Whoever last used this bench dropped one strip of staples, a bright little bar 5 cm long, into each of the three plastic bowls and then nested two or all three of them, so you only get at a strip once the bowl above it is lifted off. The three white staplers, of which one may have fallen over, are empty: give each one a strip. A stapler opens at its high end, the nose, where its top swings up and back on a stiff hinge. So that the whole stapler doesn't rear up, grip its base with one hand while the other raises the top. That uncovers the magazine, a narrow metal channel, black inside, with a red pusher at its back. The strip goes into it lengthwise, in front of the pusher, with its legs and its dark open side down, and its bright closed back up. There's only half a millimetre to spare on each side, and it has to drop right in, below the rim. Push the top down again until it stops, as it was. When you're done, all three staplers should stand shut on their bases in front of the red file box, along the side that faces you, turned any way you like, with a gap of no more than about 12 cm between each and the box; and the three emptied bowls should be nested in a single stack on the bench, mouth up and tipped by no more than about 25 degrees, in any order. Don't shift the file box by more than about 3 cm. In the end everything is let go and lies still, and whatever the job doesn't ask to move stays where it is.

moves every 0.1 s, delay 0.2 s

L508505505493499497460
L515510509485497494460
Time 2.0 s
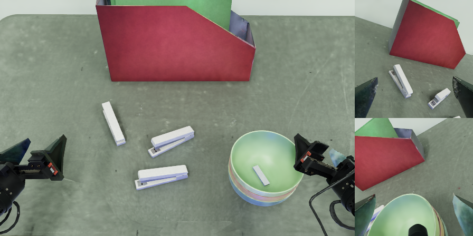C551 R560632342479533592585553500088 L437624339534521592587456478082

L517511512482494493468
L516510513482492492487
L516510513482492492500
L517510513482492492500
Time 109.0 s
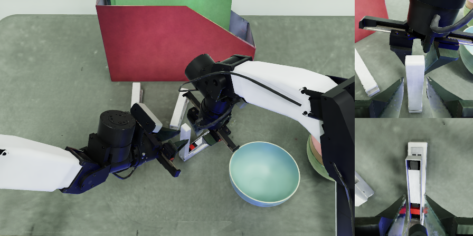C551 R510667366483598510558519421019 L499651360574542554559499419027

R499489500
R500480500
R500483500
R500492498
R500499498
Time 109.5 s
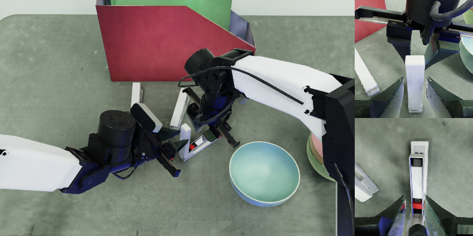C551 R510662367483598510558519421019 L499651360574542554559499419027

hold
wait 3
R503489494499506500500 L503499502
R506479489498512499500 L505498504
R509477483497518499500 L507498505500501501500
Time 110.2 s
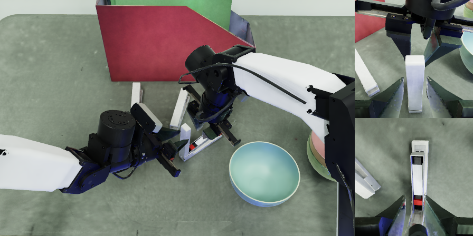C551 R510660366482598510555518419019 L500650360574541554559499419027

R512482480497521498500 L507500505
R515489477497523497500 L504501502499501501474
R516494475497523497500 L501503500499500501474
R517497475498523497500 L500503499499500501481
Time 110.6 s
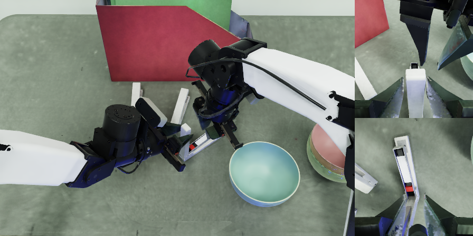C551 R514653358486598510535515407019 L502649362574541553559499419020

R517498475498523497500 L500503499499500501481
R516499475499523497500 L503504502495500507481
R516500475499523498500 L507505505490500513490
R516500475499523498500 L508508505487500517490
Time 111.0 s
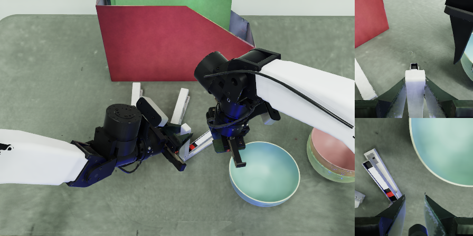C551 R518652349491599511513512402019 L503649363573543553559499419020

R517500475499523497500 L506512504486500519490
R517500475499523497500 L505516502485500520490
R517501474499523497500 L504516502485500520490
R517501474500523498500 L503516501485501520490
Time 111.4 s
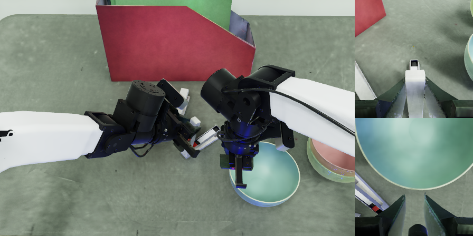C551 R523652340496599511487511401019 L507649366563564545559499419020

R517501474500523498500 L502516501485501520490
R517500474500523497500 L505522502490501515490
R517500474500523497500 L507528504494500509490
R512500483500515498500 L509531505497500504490
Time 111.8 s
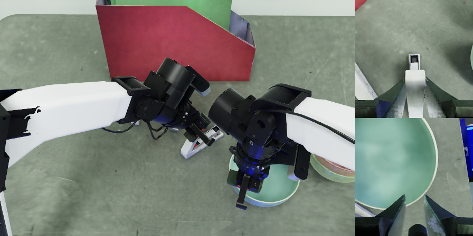C551 R528652330501599512462511408019 L511652369548581534559499419020

R506500493500508499500 L507536504497500503490
R502501499500503499500 L503537502497500504490
R502500499 L500537499496500505490
R502500499 L496537496496500505490
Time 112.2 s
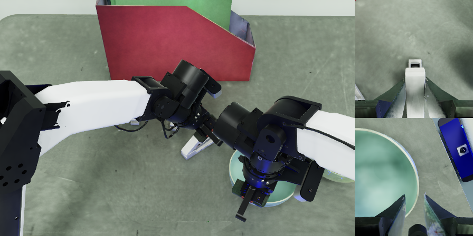C551 R531652326503599512451512414019 L517660373549580535559500419020

L494537494496500505490
L492531492495500505490
L490525491495500506490
L490520491495500506490
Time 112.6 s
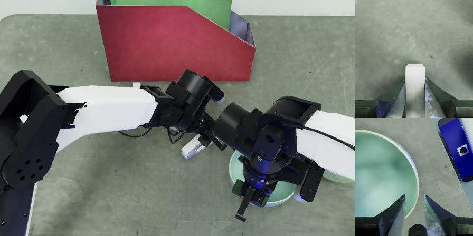C551 R531652326504599512450512414019 L518665374549579536559500419020

L491518492495500505490
L491517492495500505490
L491517492496500505490
L492508494496500505490
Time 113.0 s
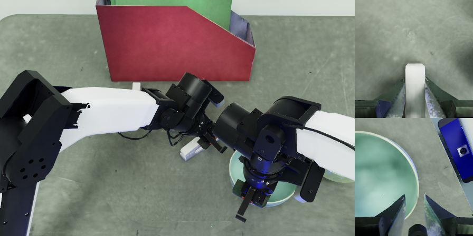C551 R531652326504599511450512414019 L518666373549580535559500419020

L493501494496500505490
L494497494496500504490
L496494496498500503490
L498492498
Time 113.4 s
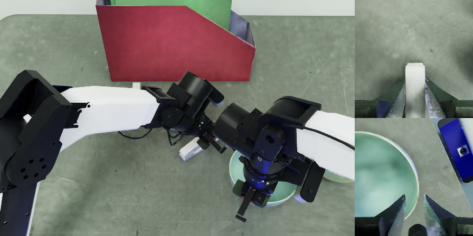C551 R531652326504599511450512414019 L516666372546583532559499419020

L501489500
L502487502
L504485503
L505483505502500498490
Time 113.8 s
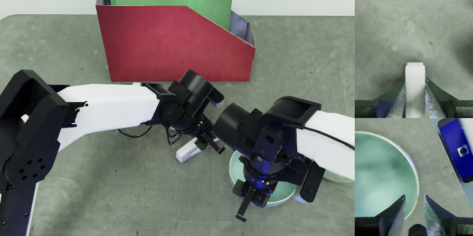C551 R531652326504599511450512414019 L515666371542585530559499419020

L506483506503500497490
L508483507504500496490
L508484507504500495490
L508484507504500495490
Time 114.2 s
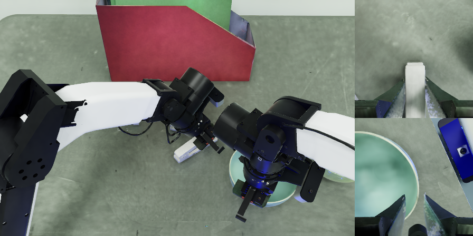C551 R531652326504599511450512414019 L514665370541587529559499419020

L509484507504500495490
L509484507504500495490
L508487506504501496490
L505492504502501497490
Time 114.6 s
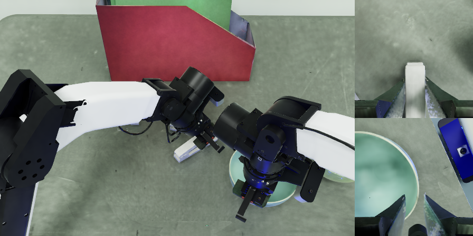C551 R531652326504599511450512414019 L515663371543585531559500419020

L503497501
L501498500
hold
hold
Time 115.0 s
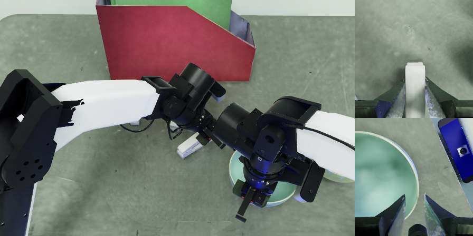C551 R531652326504599511450512414019 L516662372544584531559499419020

hold
hold
R500509500 L503500512500495500490
R500518500 L505499523500491500490
R499521501 L505501529499488501490
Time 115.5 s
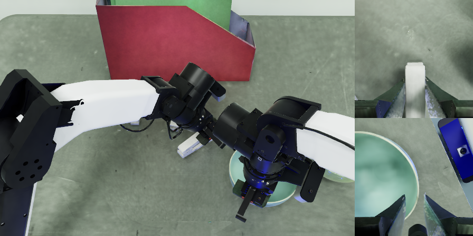C551 R532653326504599511450512414019 L517661373545583532559499419020

R497518503 L502505527498487503490
R497510503502500501481 L502506526498486503490
R498504502501500501481 L502505526498486502490
R499501501501500500493 L502505527498486502490
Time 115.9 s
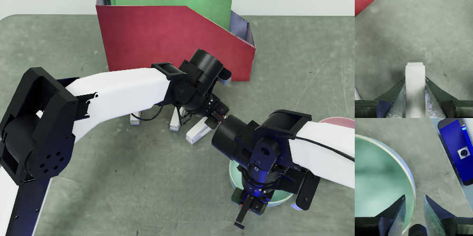C551 R531660326505599511450512414005 L521659385540583539571499430020

L501506528498486502490
L501508527498486502490
L501510526498486502490
R502485502502500502498 L499515517499490502490
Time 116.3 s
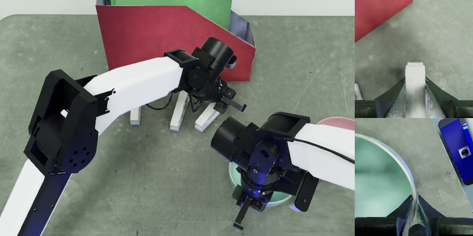C551 R531660325505599512450512414003 L524659397534583545581498441020

R505471503504500503498 L496520509499493502490
R506463503504500503498 L497520505499495502490
R512465503505500503498 L498517504499496502490
R517466504506499503498 L498515503500497501490
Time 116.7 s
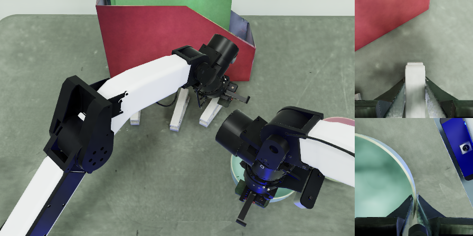C551 R532650327500599516449514415003 L524664400530584546585498447020

R520464505507499503498 L497514502
R512477504505499501498 L497511501
R516484505504499500498 L497507501
R523486508505499500498 L496507499499499502490
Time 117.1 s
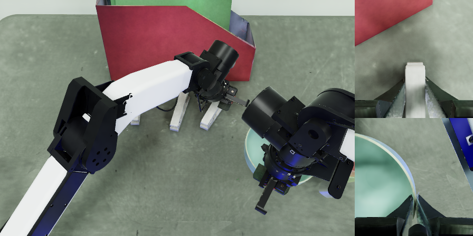C551 R538640328497597524447518417003 L525666401530583547585498448020

R528485509505499499498 L496507499499499502490
R528489509503498498498 L496507499499498502490
R528493509501498497498 L496507499499498502517
R527494509501497497498 L496507499499499502517
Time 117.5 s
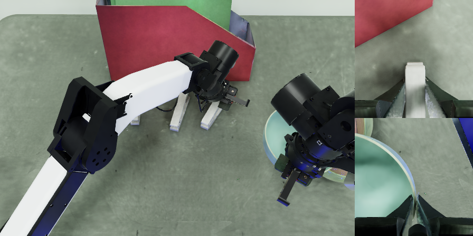C551 R547636331499596527447523418003 L525666401530583547585498448020

R526496509499497497498 L496506499499499502514
R526497509497497497498 L498505499
R524498509496497498498 L498489499499500501540
R521498508496497498498 L499472499499500501540
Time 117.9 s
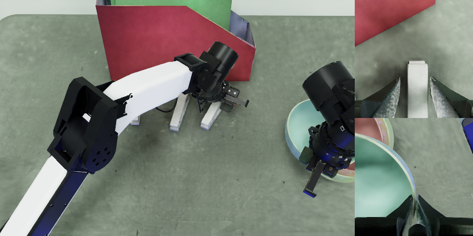C551 R560635334504597524448522418003 L523667401528584547586499449042

R517498506496497499498 L500465500500500500539
R520498507496497499498 L493470490500500500520
R523498508495498499498 L485478481499500501508
R527498510495498499498 L484477479
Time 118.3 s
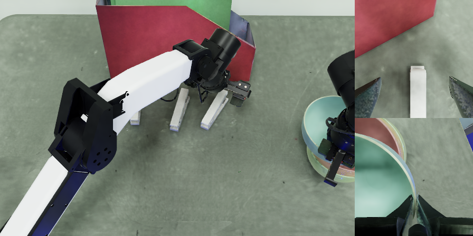C551 R567635336505598519448519416003 L522658400528584547586500449087

R527498510495497500498 L486477481
R516497506497497500498 L487482482
R505497502499497501498 L487483482
R499497501 L487483482
